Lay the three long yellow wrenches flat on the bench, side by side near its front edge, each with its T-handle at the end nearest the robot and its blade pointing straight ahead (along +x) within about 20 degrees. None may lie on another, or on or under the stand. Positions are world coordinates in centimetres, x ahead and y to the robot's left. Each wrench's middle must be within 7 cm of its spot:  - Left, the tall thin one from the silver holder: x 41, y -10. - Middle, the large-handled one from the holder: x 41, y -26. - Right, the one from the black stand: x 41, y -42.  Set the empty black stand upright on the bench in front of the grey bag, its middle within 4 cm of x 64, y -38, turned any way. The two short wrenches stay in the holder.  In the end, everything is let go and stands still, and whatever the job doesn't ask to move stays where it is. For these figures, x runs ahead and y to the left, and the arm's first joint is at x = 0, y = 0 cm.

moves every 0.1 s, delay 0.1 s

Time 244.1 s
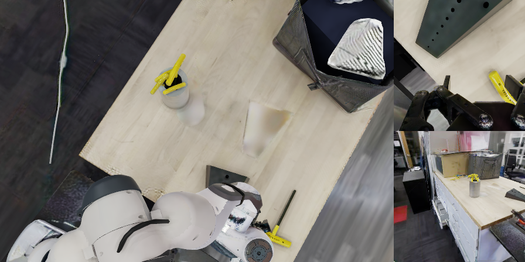C578 R530846242500599514597496524089e464688242

R467494510503531499500
R468495510503529500500
R472495508502527500500
R479495505501523499500
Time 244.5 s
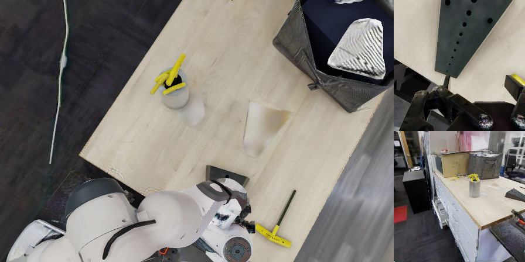C578 R520845246501598518600499500089e460685241

R484495502501519499500
R487495501501516499500
R490496500500514498500
R493496499500513498500
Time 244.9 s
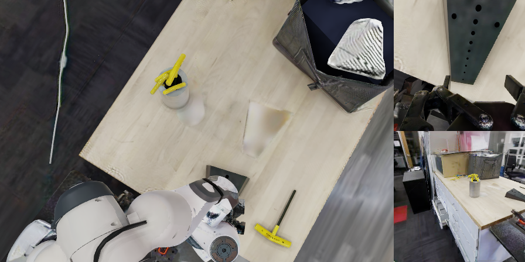C578 R514845249502598521599501484089e457684239

R495497499499512498500
R497497498499510498500
R497497498498509498500
R497497498499509498500
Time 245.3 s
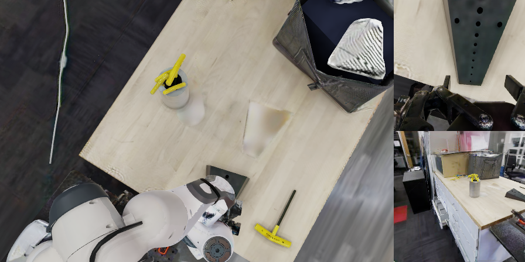C578 R512845250503598522597502477089e455683239

R498497497498508498500
R500497496498507497500
R502498495498505497500
R504498495498504497500
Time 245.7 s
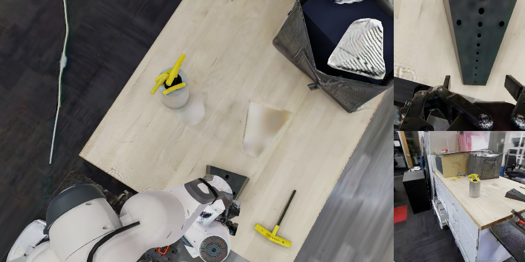C578 R510844250503597522596503473089e455683238

R505498495498503497500
R505498495497503497500
R505498495497503497500
R504498496498502497500
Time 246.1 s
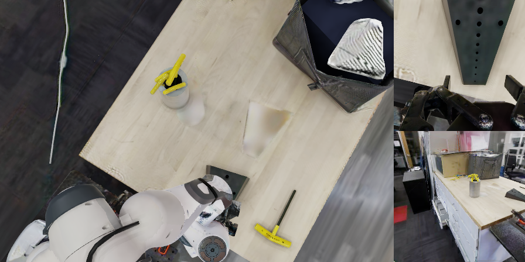C578 R511844250505598521596502472089e454682238

R502499497
hold
hold
hold
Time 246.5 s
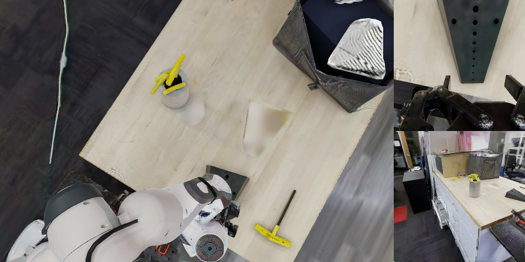C578 R511844249506598520595500469089e454682239

hold
hold
R501505501
R501509502
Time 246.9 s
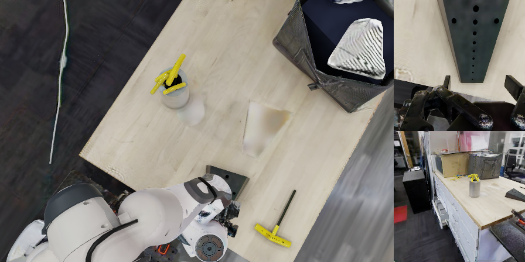C578 R511844249507598520595499470089e454683239

R502521503
R504533503
R506540502
R508544501
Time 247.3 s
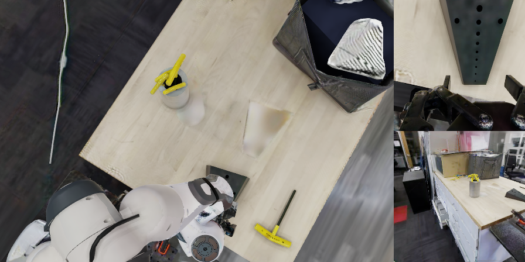C578 R510849250508598520595498470089e457686244

R508539501
R509533501
R508524502
R508516503
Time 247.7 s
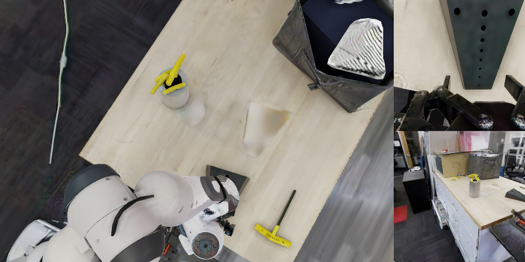C578 R510856249507598518596498471089e461690249

R507512503
R506509504
R506508504
R505509503
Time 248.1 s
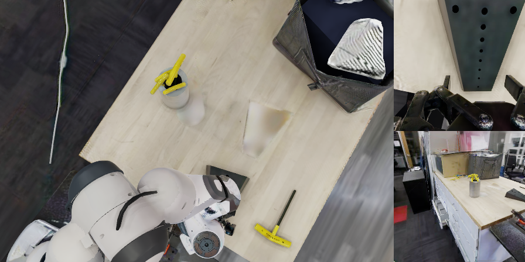C578 R511856250507598519596499471089e462692251

R505508502501500502460
R503507500501500501460
R501504500500500501460
R500502500500499501460
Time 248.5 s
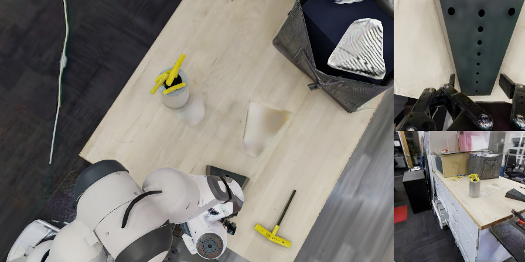C578 R512858250507598520595500470068e464693251

R499500501500499500460
R499500501500499500460
R499500501500499500460
hold
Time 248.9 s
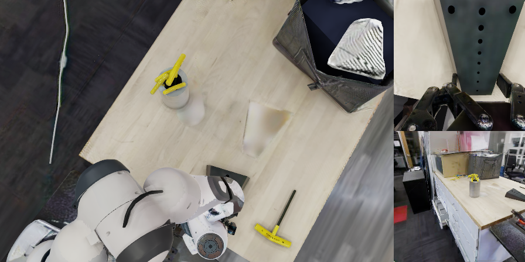C578 R512858250506598520596500471068e464693251

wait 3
R499496500
R499491500
R499477500
R499462500
R499457499
R498455498501504499490
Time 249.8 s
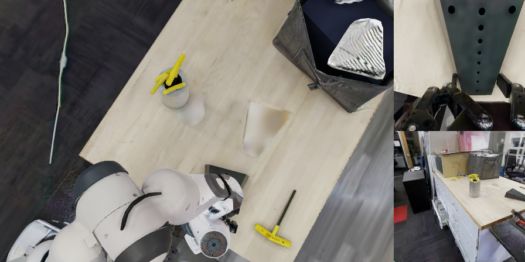C578 R513854251504598519597501474067e462690248

R496463498501504499490
R495473497501504499460
R495481496500504499460
R496486495500504498460
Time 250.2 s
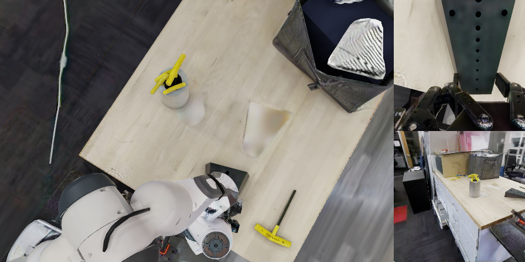C578 R512849251504598521596502474065e458686243

R497488495499504498490
R497488495499504498490
R498489497500503499490
R498491499
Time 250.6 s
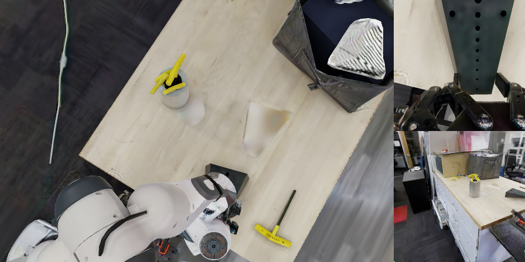C578 R512847250505598519596500471064e457685242

R499494500
R500497500
hold
R501502500
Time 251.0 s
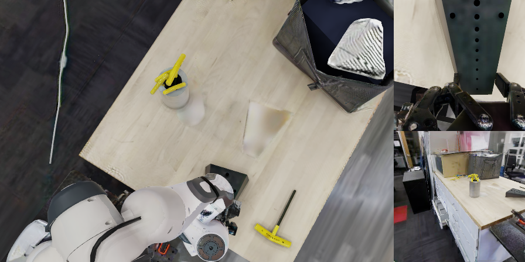C578 R511845250506598520596500470064e455683240

R501503500
R501503500
R501503500
R501503500
R501503500
R501503500
R501503500
R501503500
R501503500
R501502500
R501502500
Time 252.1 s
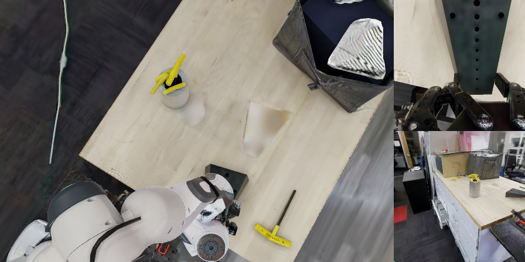C578 R512845250506598520596500471064e455683240

hold
hold
hold
hold
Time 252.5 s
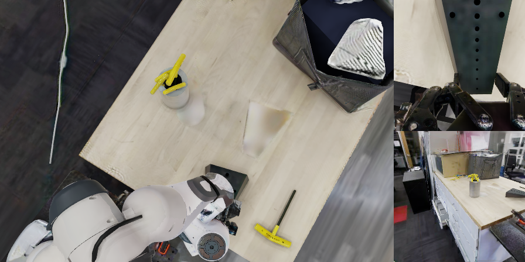C578 R512846250506598520596500471064e456684241

hold
R505499503
R509499505
R521500510500498500490
R531500515
R540501518501497500490
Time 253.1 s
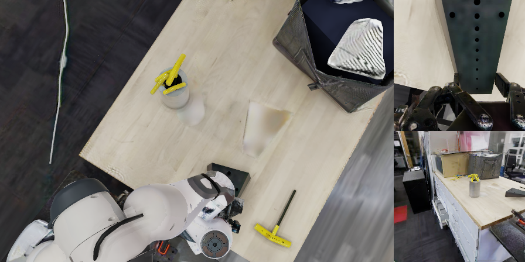C578 R517845253506598519597499474063e457685242

R544502519
R546503519501497501490
R547504519501497502490
R547504519501497502490
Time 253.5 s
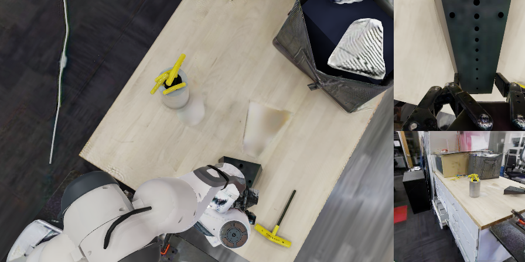C578 R530845259506598519598499478063e461689246

R547504519501497502490
R547504519501497502490
R547504519501497502490
R547504519501497502460
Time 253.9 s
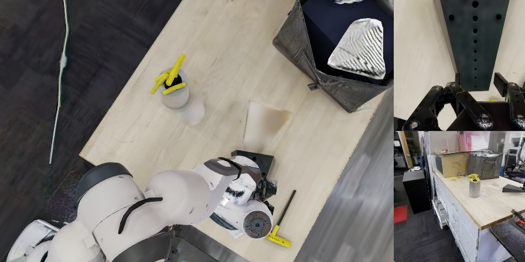C578 R544845265505598520598498483049e466694251

R547505519501497502460
R547506518500497502460
R500500500500500500462
R500500500500500500472
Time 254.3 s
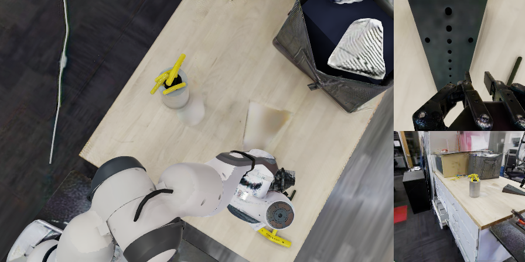C578 R554846269505598519599498486014e469698253

R492499498500500500482
R497495501501500500491
R498495500
R498495499
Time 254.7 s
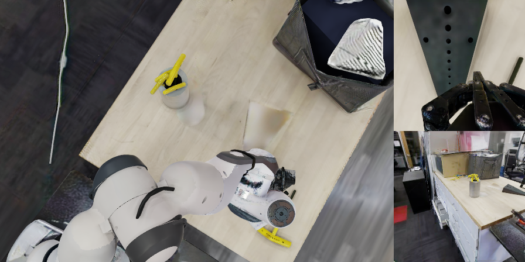C578 R553846269504598519599498486000e469699254

R498495499
R496495498501501500540
R494495497501501500540
R489496494500501500540
R483497492499501501540
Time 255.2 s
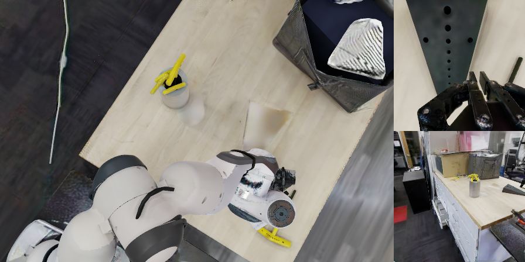C578 R552846269504598519599498486027e469698254

R479497490499501501540
R477497489498500501540
R475497488498500501540
R475497487498500500538
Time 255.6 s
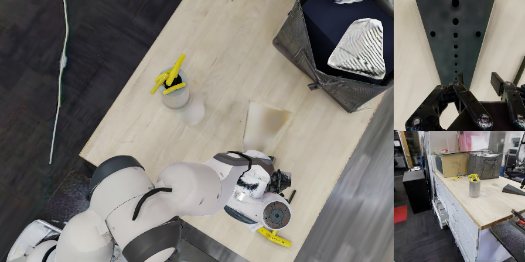C578 R548847267503598518599499485060e468697253

R475499488498500500528
R476500489498500501519
R480505493499500501510
R485509496
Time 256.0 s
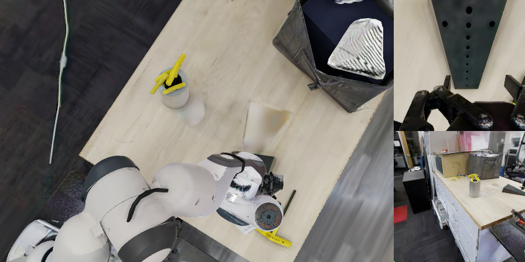C578 R542848264502599515599500485089e466696253

R490514499
R494517502
R497516501
R499516500
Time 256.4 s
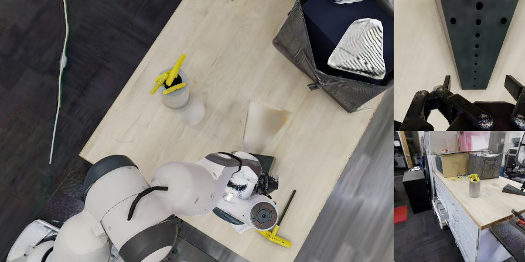C578 R539852264501599515599501485089e466697254

R502515500
R504515502
R505514502
R506514503
